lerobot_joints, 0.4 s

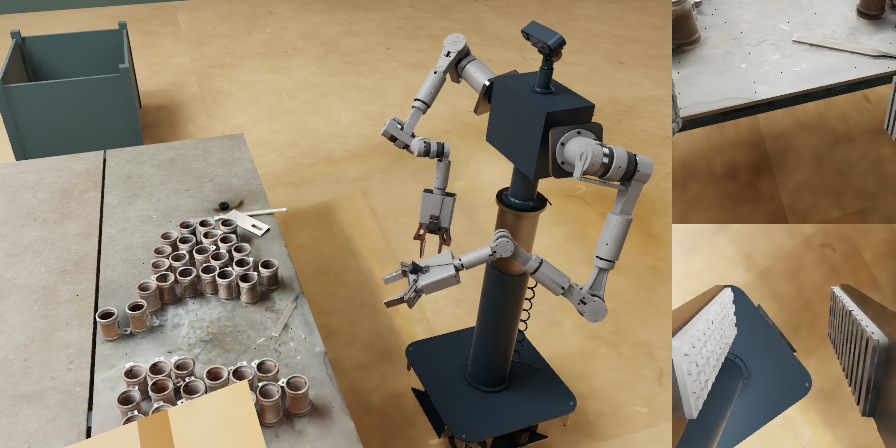R joints -31 114 54 -75 28 103 20, 377 114 104, 13 16 -98, 79 -61 1, 41. L joints 71 90 -78 -113 -5 61 -20, 608 309 176, 83 -30 -47, -34 -94 1, 81. Torso joints 232. Base. Camera 1138 1469 1260, -27 -78 -56, -95 32 0
{"right_j1.pos": -30.8, "right_j2.pos": 114.4, "right_j3.pos": 54.2, "right_j4.pos": -75.4, "right_j5.pos": 28.3, "right_j6.pos": 103.5, "right_j7.pos": 20.3, "right_grip.pos": 51, "left_j1.pos": 71.0, "left_j2.pos": 89.6, "left_j3.pos": -77.7, "left_j4.pos": -112.5, "left_j5.pos": -4.6, "left_j6.pos": 60.8, "left_j7.pos": -20.5, "left_grip.pos": 100, "t1.pos": 232.0, "forward.pos": 0.0, "left.pos": 0.0, "turn_left.pos": 0.0}

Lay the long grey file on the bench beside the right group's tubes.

{"right_j1.pos": -30.8, "right_j2.pos": 114.4, "right_j3.pos": 54.2, "right_j4.pos": -75.4, "right_j5.pos": 28.3, "right_j6.pos": 103.5, "right_j7.pos": 20.3, "right_grip.pos": 51, "left_j1.pos": 71.0, "left_j2.pos": 89.6, "left_j3.pos": -77.7, "left_j4.pos": -112.5, "left_j5.pos": -4.6, "left_j6.pos": 60.8, "left_j7.pos": -20.4, "left_grip.pos": 100, "t1.pos": 232.0, "forward.pos": 20.4, "left.pos": -0.5, "turn_left.pos": 0.0}
